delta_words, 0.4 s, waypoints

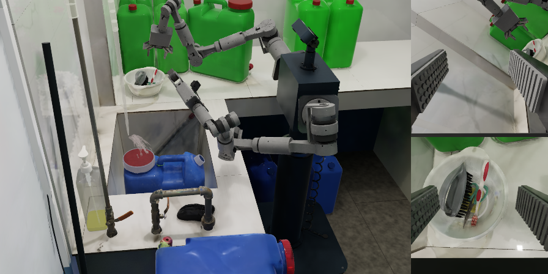R -238 887 2002, -22 84 49, 97 20 10, 72. L -106 723 1433, -40 -9 91, 48 82 30, 58. Camera 1096, 0 56 83, 100 0 0

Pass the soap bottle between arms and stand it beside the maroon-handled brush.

R right 21 up 56 near 74 tipaway 5 ccw 15 tipleft 5 open 8 L right 0 open 1
